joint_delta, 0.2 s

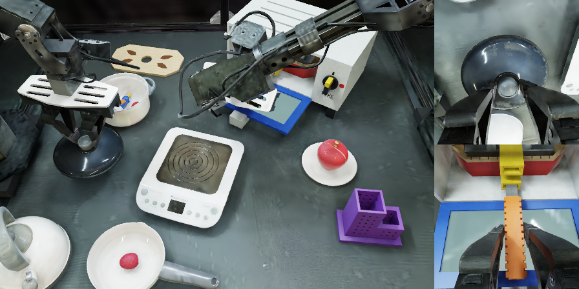R joints 1 41 -10 -42 96 135, 134 -63 55, 68 -45 -57, -55 -83 0, 21. L joints -5 -16 46 0 58 -82, -25 241 85, -1 0 -100, -22 -97 0, 26. Camera -425 2 559, 63 2 -77, 1 -100 -2

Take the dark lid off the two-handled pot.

R500500500500500500479 L485510509500481499487
